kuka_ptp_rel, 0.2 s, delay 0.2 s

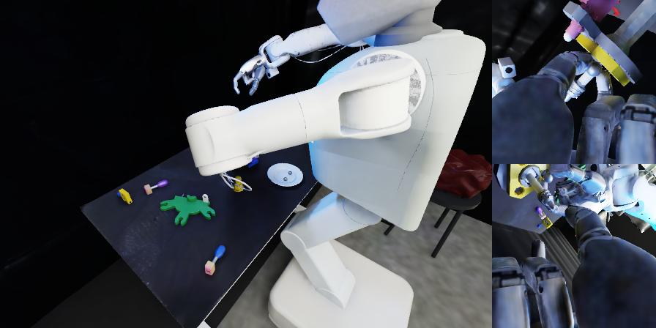R joints 112 -38 -29 78 -56 14 16, 521 -56 273, -25 53 -81, -94 -34 6, 42, tips -51 -68 202, -48 -121 203, -26 -75 100, -5 -78 93, 13 -85 83. L joints 81 -47 -21 98 -55 -41 -2, 486 30 165, 23 -84 -49, 97 25 1, 13, tips -40 84 193, -40 106 194, -25 77 99, -4 79 94, 15 84 84. Camera -80 660 622, 51 -60 -62, -77 -64 0

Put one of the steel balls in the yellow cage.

R: GRIP(44.6)
L: GRIP(21.3)
L: SET_thumb({thumb_x -1.7, thumb_y -3.1, thumb_z 1.5})
L: SET_index({index_x -0.6, index_y 1.8, index_z 0.8})
